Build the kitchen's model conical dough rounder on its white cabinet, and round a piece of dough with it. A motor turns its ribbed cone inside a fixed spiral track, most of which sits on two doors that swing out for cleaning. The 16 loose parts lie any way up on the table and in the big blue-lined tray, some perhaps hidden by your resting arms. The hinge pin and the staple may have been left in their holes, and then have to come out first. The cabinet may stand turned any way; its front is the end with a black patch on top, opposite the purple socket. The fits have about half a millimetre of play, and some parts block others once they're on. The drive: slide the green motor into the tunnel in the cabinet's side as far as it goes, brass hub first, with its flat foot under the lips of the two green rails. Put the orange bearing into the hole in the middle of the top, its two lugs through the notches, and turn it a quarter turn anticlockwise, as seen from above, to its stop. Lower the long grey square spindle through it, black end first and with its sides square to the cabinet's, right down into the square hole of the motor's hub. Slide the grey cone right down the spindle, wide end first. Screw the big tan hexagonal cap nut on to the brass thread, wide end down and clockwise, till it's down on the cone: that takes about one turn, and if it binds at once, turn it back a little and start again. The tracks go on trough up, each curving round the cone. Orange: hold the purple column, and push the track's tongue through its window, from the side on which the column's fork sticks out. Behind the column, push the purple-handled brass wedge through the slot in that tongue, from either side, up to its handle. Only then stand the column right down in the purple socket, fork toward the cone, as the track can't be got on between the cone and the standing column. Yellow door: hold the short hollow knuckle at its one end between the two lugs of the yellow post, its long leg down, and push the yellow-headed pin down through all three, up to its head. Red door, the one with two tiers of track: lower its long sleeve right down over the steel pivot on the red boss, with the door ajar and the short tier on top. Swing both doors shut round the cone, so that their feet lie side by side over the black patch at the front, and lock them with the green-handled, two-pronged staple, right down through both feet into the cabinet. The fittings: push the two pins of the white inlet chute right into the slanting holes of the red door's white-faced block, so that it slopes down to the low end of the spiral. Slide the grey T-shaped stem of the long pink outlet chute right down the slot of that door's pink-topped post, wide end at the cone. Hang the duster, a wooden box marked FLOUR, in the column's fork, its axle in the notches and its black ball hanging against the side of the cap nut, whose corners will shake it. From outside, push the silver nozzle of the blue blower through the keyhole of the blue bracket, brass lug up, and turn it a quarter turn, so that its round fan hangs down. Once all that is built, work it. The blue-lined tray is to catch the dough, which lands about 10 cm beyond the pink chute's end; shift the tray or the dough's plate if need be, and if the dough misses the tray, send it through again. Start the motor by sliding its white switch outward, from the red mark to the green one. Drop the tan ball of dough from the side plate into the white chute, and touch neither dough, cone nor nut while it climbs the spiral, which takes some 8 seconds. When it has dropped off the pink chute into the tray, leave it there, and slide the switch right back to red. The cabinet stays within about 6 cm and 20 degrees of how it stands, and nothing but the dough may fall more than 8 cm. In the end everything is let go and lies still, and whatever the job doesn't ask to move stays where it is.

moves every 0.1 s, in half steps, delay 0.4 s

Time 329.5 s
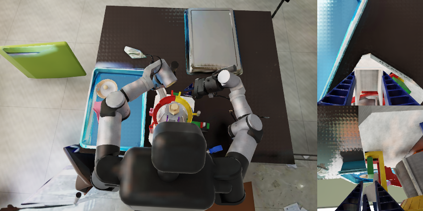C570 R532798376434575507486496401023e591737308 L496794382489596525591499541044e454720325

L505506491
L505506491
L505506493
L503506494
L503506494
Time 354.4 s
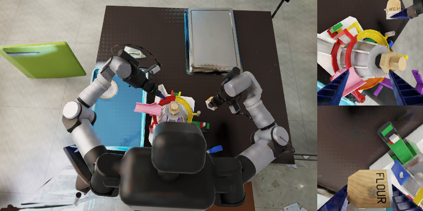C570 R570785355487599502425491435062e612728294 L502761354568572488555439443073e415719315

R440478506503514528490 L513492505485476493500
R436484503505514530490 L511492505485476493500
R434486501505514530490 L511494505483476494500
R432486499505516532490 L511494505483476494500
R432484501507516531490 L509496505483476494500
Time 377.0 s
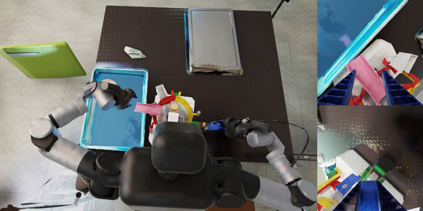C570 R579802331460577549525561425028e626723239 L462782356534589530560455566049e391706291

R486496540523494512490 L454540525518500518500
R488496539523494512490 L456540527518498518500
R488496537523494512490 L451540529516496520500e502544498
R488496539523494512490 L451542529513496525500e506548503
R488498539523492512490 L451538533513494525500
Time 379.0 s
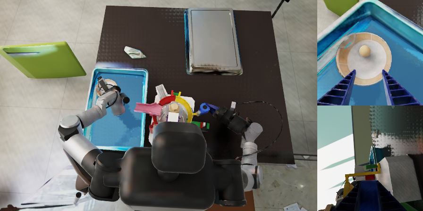C570 R564802360427510567506599491028e598765261 L417816388465571561582492557049e404735301

R493500511507498505490 L490510505497498506500
R497498508 L496504504
R499498506 L494504505
R497498506504498502490 L492508505498500504500
R495500509504498504490 L492510505496500504500
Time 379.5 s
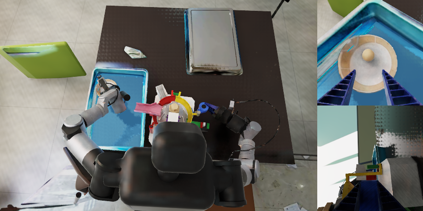C570 R562803362424504565503600497028e596765268 L414818390461571558581496559049e407737303

R495500511502500504490 L494506505496500504500
R497500506 L494504503
R498496504
R500496502
hold
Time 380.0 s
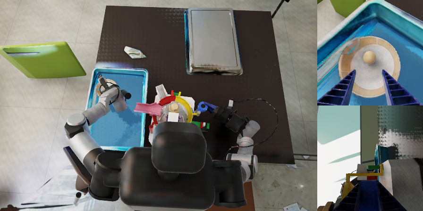C570 R561803363424501564501600499028e594765273 L413819392458571557580500560049e409738304

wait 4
R496496502502502500490
R490496503504504498490
R490500499
R491502495
R494502497
R492502497
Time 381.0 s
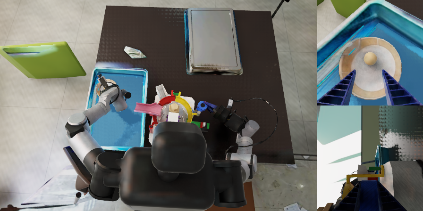C570 R560803364424500565501600501028e593765273 L412820392457571556580501560049e410738305

R492502497
R491502495
R489502495
R489502495
R490500497
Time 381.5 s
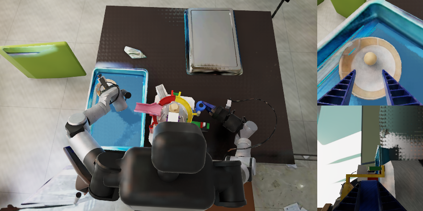C570 R558802364425500566501600501028e593767270 L412820392457571556580501560049e410738305

R490502497
R487500495
R487500495
R490500497
R490502497
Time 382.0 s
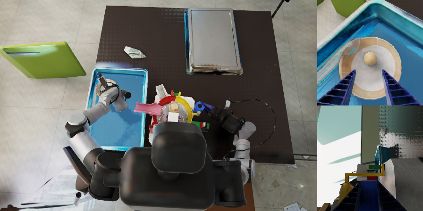C570 R557803363425500566501600501028e592768268 L412820392457571556580501560049e410738305

R490502497
R492500497
R494500497
R492500497
R492500497
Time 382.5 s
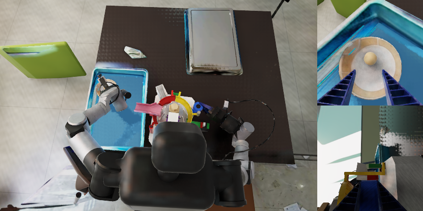C570 R554803362425500566501600501028e591768266 L412820392457571556580501560049e410738305

R492500497
R492502497
R492502497
R492500497
R494500497
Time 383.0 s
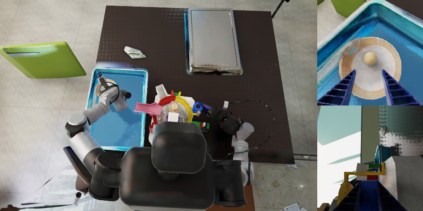C570 R554803362425500567502600501028e591769265 L412820392457571556580501560049e410738305

R494500497
R494502499494498499490
R498504500487500495490
R498506498481500492490
R498508498475500491490
R498508498471500489490
R498508496469498489490
R498508496469498489490
R498508496467500487490
R497506494467498487490
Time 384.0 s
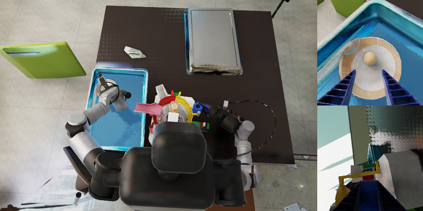C570 R554805362426517565507598483028e596767261 L412820392457571556580501560049e410738305

R495504494469498489490
R495504494467498489490
R495504494467498487490
R497502494469496487490
R497502494469498489490
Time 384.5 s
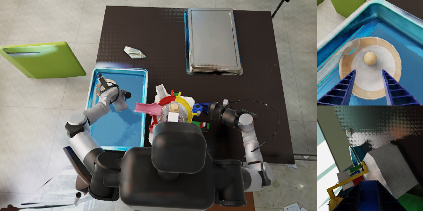C570 R555808361430544555516586452028e606759262 L412820392457571556580501560049e410738305

R497502494467498489490
R497502494467498489490
R497500494465498490490
R497500492465498492490
R497498494467500491490
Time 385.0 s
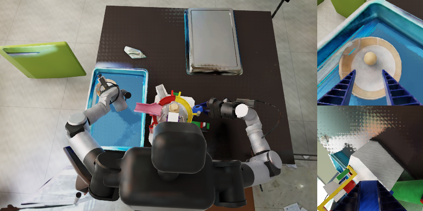C570 R555810359435565539524566429028e612750271 L412820392457571556580501560049e410738305

R497498494467500489490
R497498494467498489490
R497496494467500489490
R497496494465500490490
R495496494465500492490
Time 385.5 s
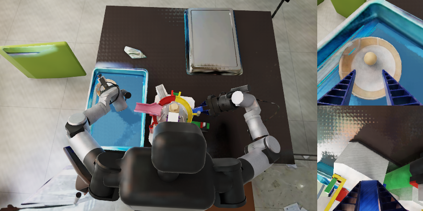C570 R557812356443582511530533410028e609743287 L412820392457571556580501560049e410738305

R494494499481500496490
R492494505
R492494505
R492494505
R492494505
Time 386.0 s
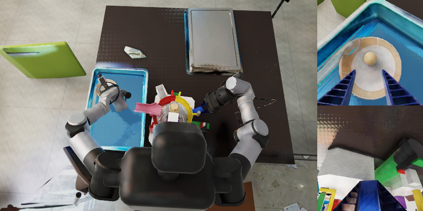C570 R558813353451586485532502405028e598738303 L412820392457571556580501560049e410738305

R492494505
R492494505
R492494505
R496496502500500502504 L493510513502500500506
R498498500 L486520524502500498506
R500498500 L484516520
R500498500500500500520 L486512516
R500500500500500500520 L491512515
R502502500500500498512 L491512513
R504502500 L491508511
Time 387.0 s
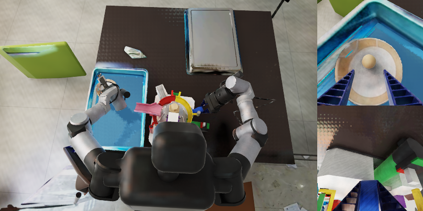C570 R558813353452586484532500405028e597738304 L411823394458571557580500559054e412739305

R504502500 L493506509
R504504498 L497502506
R504504498 L499504506
R506504497 L497506508
R506506497 L495506509
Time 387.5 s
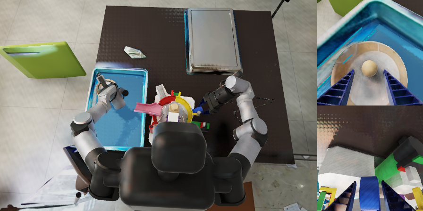C570 R557812353451586484532500405046e597738304 L409826397458571557580500560054e415741307

R506506497 L495504509
R506504497 L498500504500500500494
R506504497 L500498502500500500494
R506504497 L500498502500500500488
R506506497 L500498502500500500488
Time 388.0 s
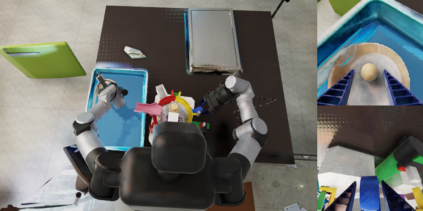C570 R557812353451586484532501405046e597738304 L408828399458571557580500560054e417742307

R506506497 L500498502500500500488
R504504498 L500498502500500500488
R504504498 L500498502500500500488
R504504498 L502498502502500500488
R504504498 L502498502502500500488
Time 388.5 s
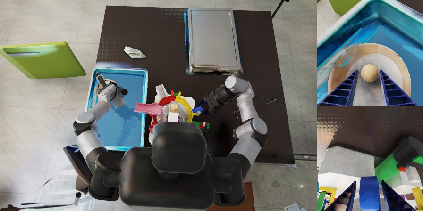C570 R557812353452586484532500405046e597738304 L407828399458571556580500560038e417742308

R504504498 L500498502500502500494
L500498502500502500494
L500498500500500500494
L500498500500500500504
hold
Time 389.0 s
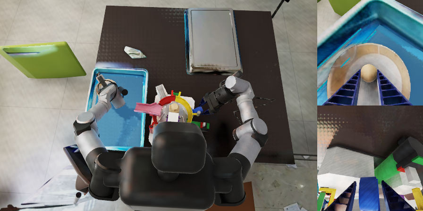C570 R557812353452586484532500405046e597738304 L407828399458571557580500560030e417742308

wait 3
R502494502 L500486500
R506490503 L500474500
R509484505 L502458504
R509478505 L504448504
R511474507 L528452499500514500500
R511472509 L553462490496528498500
R511470509 L565472483494534499500
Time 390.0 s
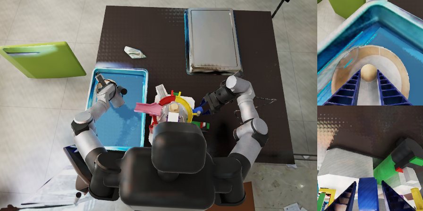C570 R559812352452586484532499405046e597737304 L407825399458571556580500560030e415740307

R511470509 L561472484496534498500
R511472507502500500494 L565472485496532496500
R513472505502500500494 L561470486498532498500
R512478495500506498488 L563468487498532498500e480486486
R509482487501512494491 L563470485498530498500e485488488
